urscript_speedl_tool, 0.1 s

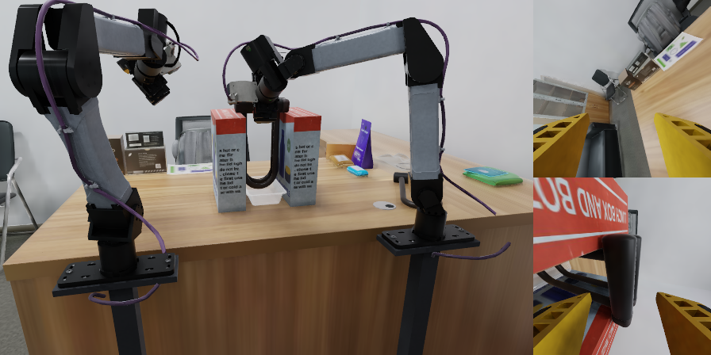R -18 74 960, -21 33 92, -5 -95 32, 76. L -333 25 931, -46 33 82, 60 80 1, 76. Camera 372, 0 30 96, 100 0 0

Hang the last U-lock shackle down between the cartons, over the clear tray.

speedl(in_tool([-0.117, 0.111, -0.058, 0.61, 0.02, 0.11]), a=5) # right
rq_move(47) # right
speedl(in_tool([0.000, 0.000, 0.000, 0.00, 0.00, 0.00]), a=5) # left
rq_move(46) # left
